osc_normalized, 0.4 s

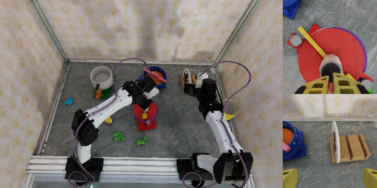R 399 -294 232, 85 2 -52, 2 -100 0, 72. L 302 -23 171, 23 -24 -94, -73 -68 0, 0. Camera -108 11 995, 50 -1 -87, 1 -100 2

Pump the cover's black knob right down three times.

[0.000, 0.000, 0.000, 0.000, 0.000, 0.000, -0.57, 0.054, -0.058, 0.179, -0.088, -0.071, -0.010, 1.00]
